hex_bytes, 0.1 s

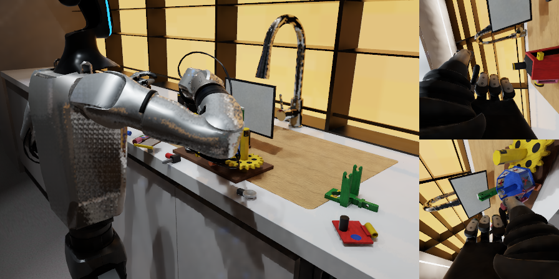R 7 229 829, 55 77 32, 42 8 -91, 12, tips -4 -82 140, -3 -110 140, 3 -82 91, 19 -84 92, 32 -91 85. L -166 173 1050, 93 -34 -16, 9 -21 97, 24, tips -2 83 137, -2 122 139, 6 89 85, 19 95 84, 32 100 78. Camera 378, 0 33 94, 100 0 0

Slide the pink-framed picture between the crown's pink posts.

7ED7DE80F80E8377A9FFF800800800800800800800800800800800800800800800800800800800800800AA9800800800800800800800800800800800800800800800
